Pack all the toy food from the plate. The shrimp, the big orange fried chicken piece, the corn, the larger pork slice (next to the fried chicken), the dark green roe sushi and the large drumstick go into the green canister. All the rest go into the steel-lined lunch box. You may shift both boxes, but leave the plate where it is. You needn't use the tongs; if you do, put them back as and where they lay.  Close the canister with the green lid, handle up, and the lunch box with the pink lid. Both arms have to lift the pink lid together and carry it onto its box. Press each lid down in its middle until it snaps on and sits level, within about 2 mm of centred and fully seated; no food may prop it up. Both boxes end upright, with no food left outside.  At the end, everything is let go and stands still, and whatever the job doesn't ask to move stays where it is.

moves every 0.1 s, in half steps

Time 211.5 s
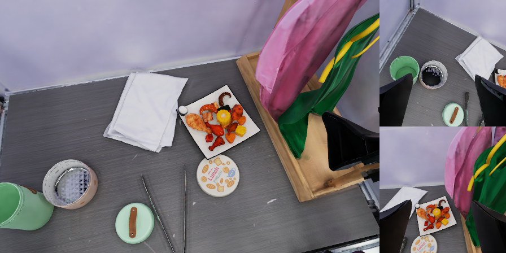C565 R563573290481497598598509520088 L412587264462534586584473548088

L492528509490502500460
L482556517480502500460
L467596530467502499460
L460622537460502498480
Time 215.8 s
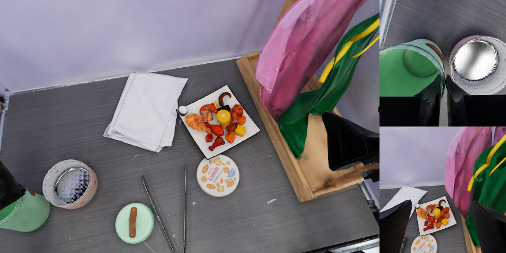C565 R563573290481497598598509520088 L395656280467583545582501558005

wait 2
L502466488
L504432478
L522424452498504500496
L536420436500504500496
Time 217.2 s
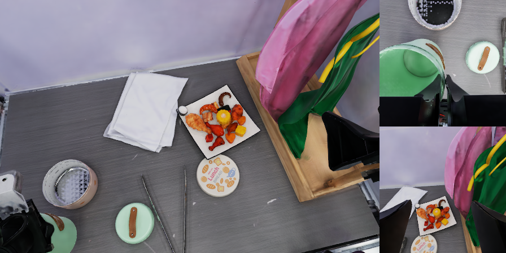C565 R563573290481497598598509520088 L432636256488581557597499523004

L644496477495564503496
L646494485497564504496
L646494487499562504496
L647490490502560502496
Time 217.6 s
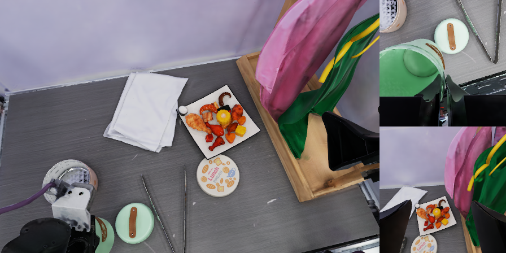C565 R563573290481497598598509520088 L458637251511583555598499482004

L648484494504554501496
L653478499508548500496
L661476503511544498496
L665478503511544496496
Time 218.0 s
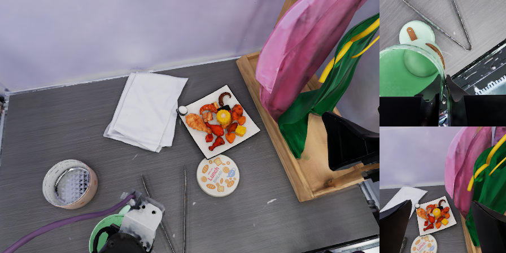C565 R563573290481497598598509520088 L482638246527584547588499452004

L665480503511544494496
L667482504511546494496
L669482500509548494496
L672484497509552494496
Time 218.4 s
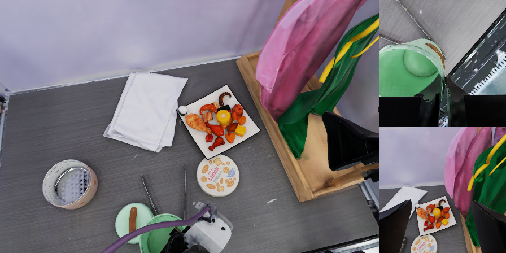C565 R563573290481497598598509520088 L503639244535584541576500435004

L674484497510552492496
L673486495510550490496
L635508501508538491496
L599530504508526491496
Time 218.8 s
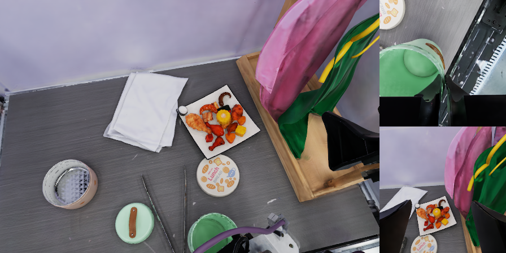C565 R563573290481497598598509520088 L527640242545583532558500419004

L551542509506514493496
L529544510506506493496
L518550510505504497496
L517548508505504497496
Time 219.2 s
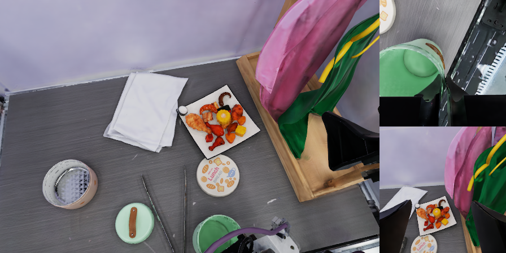C565 R563573290481497598598509520088 L530650241545584530555500417004

L515536507505504497496
L513532507504504499496
L513518507505504497496
L515506507505504497496
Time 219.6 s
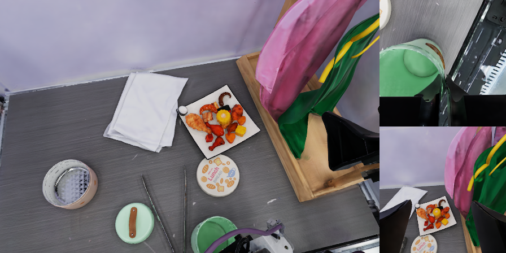C565 R563573290481497598598509520088 L530655241544585530555500417005

L517500508505504497496
L515496507505504497496
L515496507505504497520
L515496507505504497520
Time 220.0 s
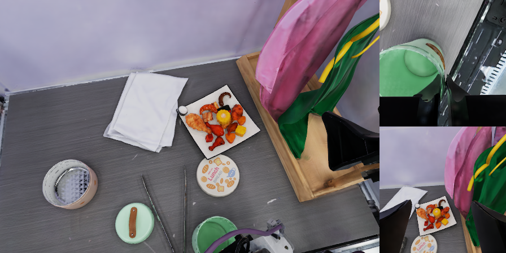C565 R563573290481497598598509520088 L530655241545584530555500416014

L513496507505504497518
L509500504
L504502503
L502504502
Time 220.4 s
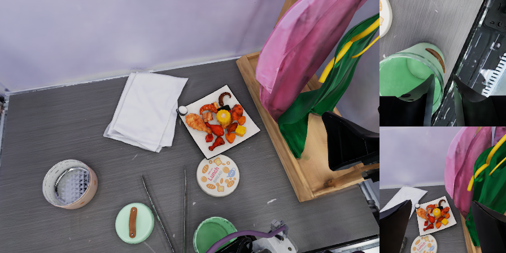C565 R563573290481497598598509520088 L532655242547582531553501415023

L500504500
L500470500
L500434500
L498404500
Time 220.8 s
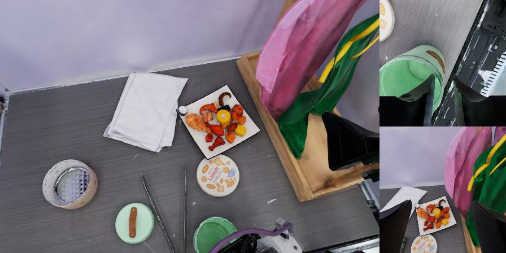C565 R563573290481497598598509520088 L534649243549581532553501415023

L489398496
L437438499490484510534
L389478506482468517534
L341512520475452521524
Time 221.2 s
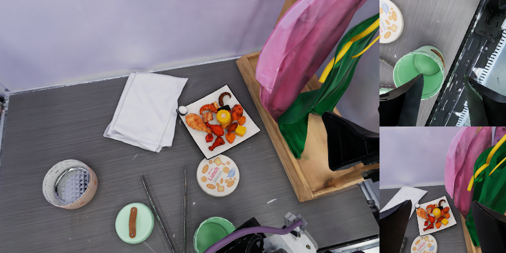C565 R563573290481497598598509520088 L533637243550580533555500416056

L315508535476440518500
L311510547479432512500
L319518546480432508500
L334546543480432508500
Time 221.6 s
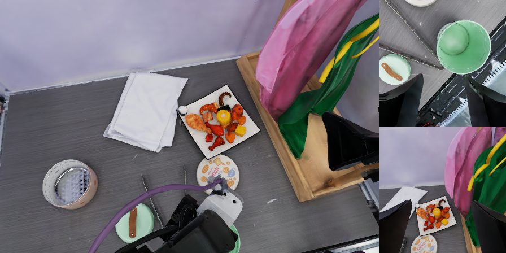C565 R563573290481497598598509520088 L508637252536585538577496436057

L342566543480432510500
L355594541477434512500
L365610542480434510500
L369614542482434509500
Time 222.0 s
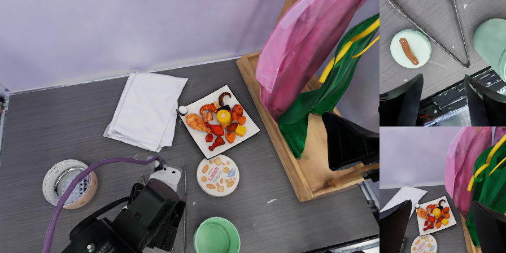C565 R563573290481497598598509520088 L483652260515592536595497468057

L371610539484436507500
L383592531486442507500
L394586521484450509500
L431562506486466507500
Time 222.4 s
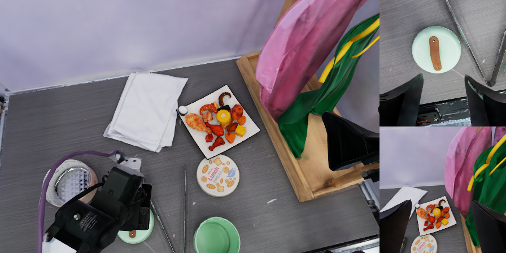C565 R563573290481497598598509520088 L467664266503594533600499493057

L460540496491480504500
L480518490495488503500
L486512489498492502500
L485512485495492503500
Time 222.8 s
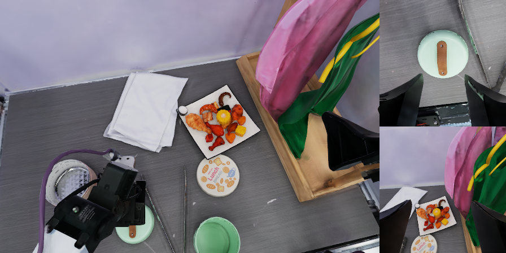C565 R563573290481497598598509520088 L464668267500595531600500500057

L485512485495492503500
L485508485495494503500
L490502488
L493498493
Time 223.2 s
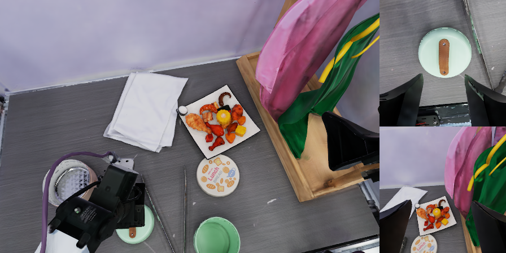C565 R563573290481497598598509520088 L463670266499596529600501501057

L495496493
L495496495
L497498495
L497500495
